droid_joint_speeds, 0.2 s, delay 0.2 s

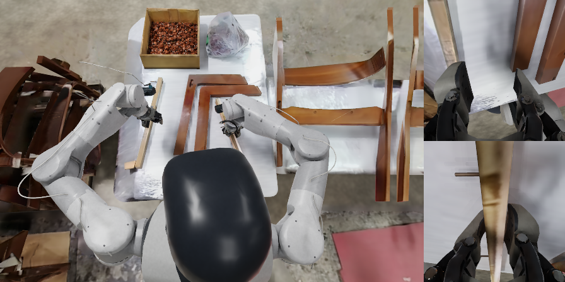R joints -3 -69 -19 -72 13 30 71, 471 -100 27, -1 1 -100, 35 -94 -1, 22. L joints 22 -40 -20 -89 -4 30 -79, 469 234 138, 9 -22 -97, -6 -97 22, 51. Camera -15 -1 1140, 37 -1 -93, 2 -100 2

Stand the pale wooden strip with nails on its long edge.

[0.01, 0.00, 0.00, 0.00, 0.00, -0.01, -0.01, 0.60, -0.26, -0.24, 0.42, 0.51, 0.00, -0.28, 0.01, 0.60]
